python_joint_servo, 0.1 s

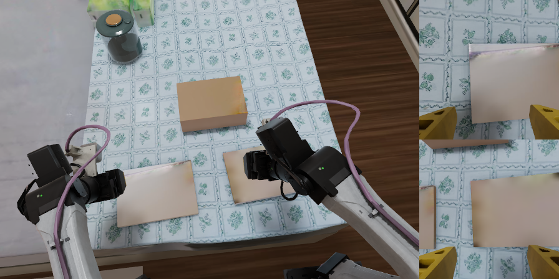R joints 31 73 69 -57 7 28, 275 -88 206, 47 15 -87, 6 -99 -14, 59. L joints 25 72 64 -59 17 16, 273 304 179, 45 -10 -89, 5 -99 14, 59. Camera 15 55 874, 45 -2 -89, -10 -99 -2
right.servo_j([0.540, 1.282, 1.208, -0.990, 0.116, 0.482])
right.gripper.move(0.059)
left.servo_j([0.431, 1.258, 1.110, -1.029, 0.289, 0.285])
left.gripper.move(0.059)

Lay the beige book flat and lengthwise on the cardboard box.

right.servo_j([0.609, 1.324, 1.164, -0.878, 0.153, 0.583])
right.gripper.move(0.058)
left.servo_j([0.462, 1.249, 1.049, -0.951, 0.350, 0.311])
left.gripper.move(0.058)
